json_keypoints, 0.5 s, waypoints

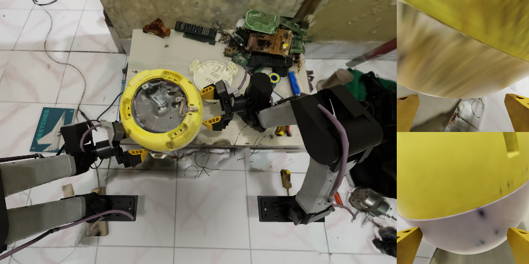R 317 -18 109, -17 98 -3, 97 17 -17, 94. L 222 193 62, 33 -90 -29, -83 -42 36, 94. Camera 91 -4 644, 27 0 -96, 0 -100 0
{"right": {"points": [337.7, -136.5, 112.2, 261.4, -28.0, 118.6, 372.1, -8.8, 99.4]}, "left": {"points": [182.2, 301.0, 95.8, 174.8, 169.1, 82.0, 269.6, 217.2, 41.1]}}

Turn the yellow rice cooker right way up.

{"right": {"points": [340.8, -144.1, 101.9, 263.8, -35.8, 105.6, 374.6, -16.4, 87.3]}, "left": {"points": [184.2, 320.1, 106.2, 181.9, 187.7, 96.8, 281.0, 236.9, 69.4]}}
